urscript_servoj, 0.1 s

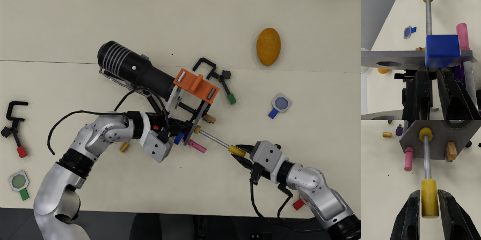R joints -17 -78 28 -20 57 10 31, 260 -116 105, 42 76 -49, 88 -47 2, 16. L joints -56 47 -47 20 -4 -36 -47, 310 11 118, 13 -86 -49, -60 33 -73, 8. Camera 144 13 840, 25 1 -97, 3 -100 0
servoj([-0.2890, -1.3594, 0.4856, -0.3460, 0.9867, 0.1708, 0.5423]) # right
rq_move(206) # right
servoj([-0.9793, 0.8186, -0.8119, 0.3447, -0.0664, -0.6279, -0.8270]) # left
rq_move(231) # left

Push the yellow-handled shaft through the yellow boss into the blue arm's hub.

servoj([-0.3202, -1.3384, 0.4977, -0.3556, 0.9851, 0.2061, 0.5252]) # right
rq_move(255) # right
rq_move(255) # left
